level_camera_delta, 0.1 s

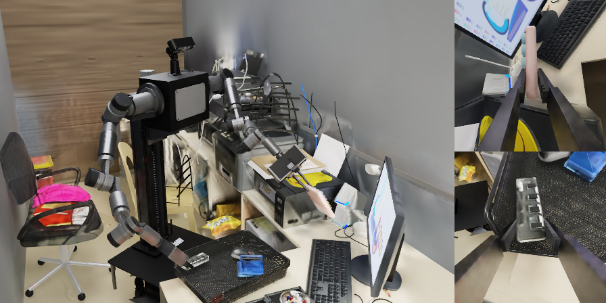R -146 904 1288, 48 77 41, 66 -1 -76, 37. L 344 748 1607, 66 65 -37, -75 54 -38, 15. Camera 964, 0 34 94, 100 0 0

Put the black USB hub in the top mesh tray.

R500503500500500500463 L500500500500500500485
